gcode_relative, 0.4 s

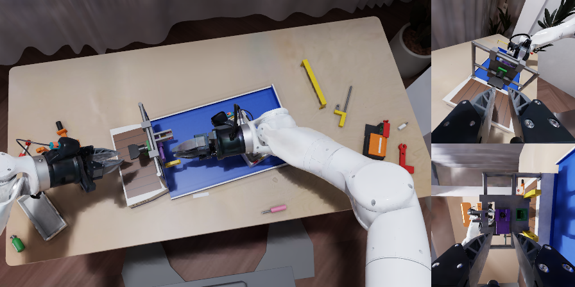R 440 67 142, -4 100 -1, 0 -1 -100, 38. L 437 215 173, 22 -82 -53, -85 -43 31, 19. Camera 172 15 999, 31 -4 -95, -14 -99 0

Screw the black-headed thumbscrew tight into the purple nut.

T1 G91 G1 X0.0 Y0.0 Z0.0 A0.0 B0.0 C0.0 S37.0
T2 G91 G1 X-1.0 Y6.7 Z-11.9 A-13.6 B8.8 C2.3 S19.0
